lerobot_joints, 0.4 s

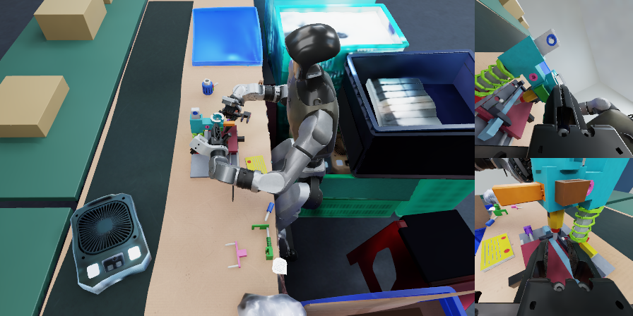R joints -9 -19 -5 -11 8 18 63, 276 -69 91, 46 85 -25, 88 -48 0, 27. L joints -52 45 -30 22 -92 54 -52, 299 9 191, 6 -99 10, -50 6 86, 0. Camera 260 737 948, -3 -61 -79, -100 5 0
{"right_j1.pos": -9.3, "right_j2.pos": -19.2, "right_j3.pos": -5.3, "right_j4.pos": -11.3, "right_j5.pos": 7.8, "right_j6.pos": 18.3, "right_j7.pos": 62.8, "right_grip.pos": 32, "left_j1.pos": -51.9, "left_j2.pos": 44.5, "left_j3.pos": -30.3, "left_j4.pos": 21.8, "left_j5.pos": -91.6, "left_j6.pos": 54.2, "left_j7.pos": -52.0, "left_grip.pos": 0}

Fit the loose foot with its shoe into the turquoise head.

{"right_j1.pos": -9.3, "right_j2.pos": -19.2, "right_j3.pos": -5.3, "right_j4.pos": -11.3, "right_j5.pos": 7.8, "right_j6.pos": 18.3, "right_j7.pos": 62.8, "right_grip.pos": 34, "left_j1.pos": -51.3, "left_j2.pos": 50.2, "left_j3.pos": -26.3, "left_j4.pos": 17.4, "left_j5.pos": -96.4, "left_j6.pos": 56.1, "left_j7.pos": -47.2, "left_grip.pos": 0}
